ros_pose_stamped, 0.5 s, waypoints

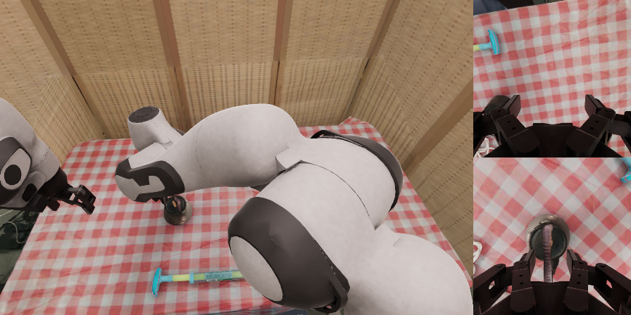R 481 183 128, -1 1 -100, -71 70 2, 42. L 360 382 252, 0 0 -100, 10 100 0, 85. Camera 39 -28 834, 65 0 -76, 1 -100 0
right_pose: {position: {x: 0.4807, y: 0.1833, z: 0.1285}, orientation: {x: 0.386, y: -0.923, z: -0.007, w: 0.003}}
right_gripper: {position: 0.0422}
left_pose: {position: {x: 0.3600, y: 0.3825, z: 0.2522}, orientation: {x: 0.048, y: 0.999, z: -0.002, w: 0.001}}
left_gripper: {position: 0.0850}

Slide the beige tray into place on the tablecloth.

right_pose: {position: {x: 0.4809, y: 0.1823, z: 0.2159}, orientation: {x: 0.385, y: -0.923, z: -0.008, w: 0.002}}
right_gripper: {position: 0.0750}
left_pose: {position: {x: 0.3598, y: 0.3826, z: 0.2520}, orientation: {x: 0.049, y: 0.999, z: -0.002, w: 0.001}}
left_gripper: {position: 0.0846}
